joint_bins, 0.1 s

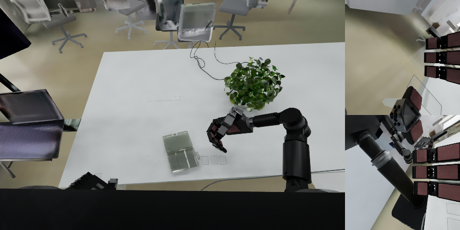R joints 121 -93 -69 -66 33 91 2, 440 -172 259, -6 99 14, -25 12 -96, 27, tips -21 93 159, -34 117 146, -39 139 124, -37 159 99. L joints 75 106 133 27 85 -107 77, 264 433 29, 72 26 -64, 26 -96 -10, 60, tips -23 -99 157, -22 -156 169, -27 -178 144, -27 -197 117. Torso joints 22. Base. Camera 110 -2 942, 57 3 -82, 2 -100 -2

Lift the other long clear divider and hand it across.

128 128 128 128 128 128 128 59 128 128 128 128 128 128 128 128 128 128 128 128 124 131 128 119 124 127 123 123 128 128 128 128 128 128 128 128 128 128 128 128 128 128 128 128
